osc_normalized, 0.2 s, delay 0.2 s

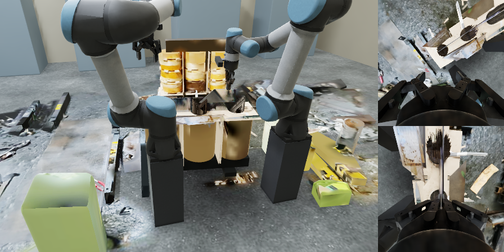R 324 -107 145, 11 -2 -99, 98 -14 11, 3. L 331 321 316, 2 0 -100, -64 -77 -1, 85. Camera -962 444 653, 85 -22 -48, -25 -97 0

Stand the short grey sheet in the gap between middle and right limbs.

[-0.003, -0.038, -0.028, 0.005, 0.005, 0.000, 0.99, 0.000, 0.000, 0.000, 0.000, 0.000, 0.000, -1.00]
